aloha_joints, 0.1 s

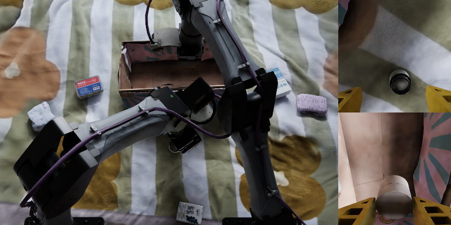R joints 22 146 149 -90 -1 -69, 457 -63 146, 5 3 -100, 100 2 5, 32. L joints -50 109 76 -46 0 6, 253 -48 85, 13 -16 -98, -82 -57 -1, 61. Camera -8 -4 865, 38 -1 -93, 0 -100 1
[-0.868, 1.895, 1.328, -0.801, 0.008, 0.105, 0.66, 0.387, 2.543, 2.598, -1.567, -0.010, -1.207, 0.35]

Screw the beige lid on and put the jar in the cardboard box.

[-0.863, 1.924, 1.341, -0.840, 0.004, 0.094, 0.67, 0.387, 2.553, 2.594, -1.603, -0.003, -1.205, 0.24]
